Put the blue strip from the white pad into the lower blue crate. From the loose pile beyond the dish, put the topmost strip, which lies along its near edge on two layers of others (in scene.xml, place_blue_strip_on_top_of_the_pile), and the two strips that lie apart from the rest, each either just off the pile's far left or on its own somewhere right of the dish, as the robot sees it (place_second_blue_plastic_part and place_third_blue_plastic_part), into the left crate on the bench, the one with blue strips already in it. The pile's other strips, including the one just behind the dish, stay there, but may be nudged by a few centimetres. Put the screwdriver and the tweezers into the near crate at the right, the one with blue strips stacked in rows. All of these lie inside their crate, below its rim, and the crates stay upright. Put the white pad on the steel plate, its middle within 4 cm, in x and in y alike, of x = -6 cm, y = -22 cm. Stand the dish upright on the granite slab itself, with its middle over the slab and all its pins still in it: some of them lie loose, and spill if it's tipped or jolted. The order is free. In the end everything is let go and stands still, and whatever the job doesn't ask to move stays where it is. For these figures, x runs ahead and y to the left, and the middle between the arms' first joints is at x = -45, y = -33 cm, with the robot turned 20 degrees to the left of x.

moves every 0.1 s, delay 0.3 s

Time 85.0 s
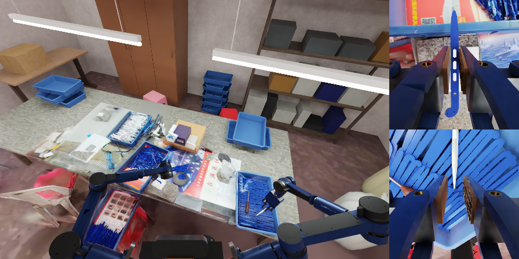C545 R628796358489599493550500414017 L428796410463591517546501589009

L424500449495484503500
L436498452496485504500
L450497459496489504500
L471498476498494502500
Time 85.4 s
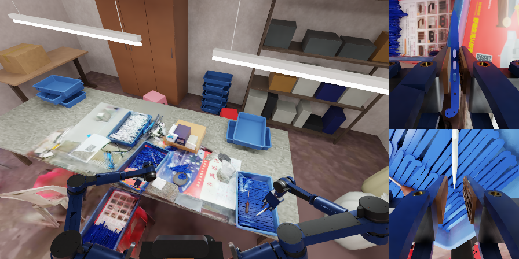C545 R628796358489599493550500414017 L397798392458591501523510597009

L488499492500497500500
L498500498
L500500500
hold
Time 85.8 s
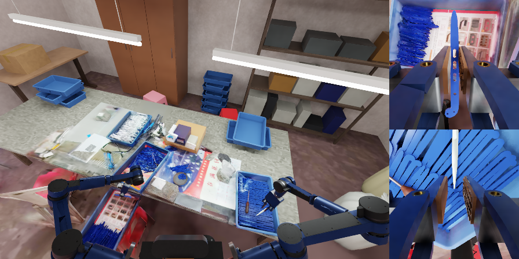C545 R628796358489599493550500414017 L379797377455589491509515598009

hold
L497512502501497500500
L489544506503491498500
L475580506506484497500
L458601498507481499500
L448603486507482500500
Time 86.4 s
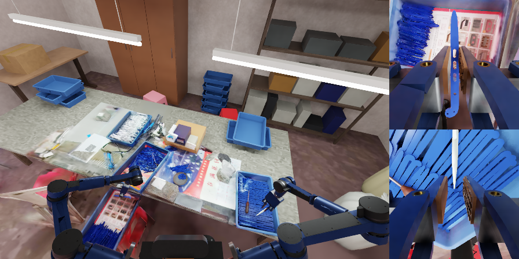C545 R628796358489599493550500414017 L378802378456589490504513599009

L448586478506486501500
L465553480503492502500
L485522488500497501500
L497504496
